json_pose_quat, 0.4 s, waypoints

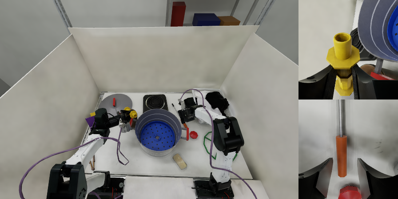R 427 -212 37, 40 11 -91, 34 -94 4, 45. L 353 173 242, 47 -88 -13, -52 -15 -84, 24. Camera -75 35 873, 65 4 -76, 3 -100 -2
{"right": {"position": [0.427, -0.212, 0.037], "rotation": [0.017, -0.962, -0.174, -0.210], "gripper": 0.045}, "left": {"position": [0.353, 0.173, 0.242], "rotation": [0.024, 0.376, -0.650, 0.659], "gripper": 0.024}}

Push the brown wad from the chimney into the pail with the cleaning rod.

{"right": {"position": [0.428, -0.204, 0.013], "rotation": [0.043, -0.957, -0.166, -0.236]}, "left": {"position": [0.353, 0.172, 0.243], "rotation": [0.023, 0.375, -0.651, 0.660], "gripper": 0.000}}
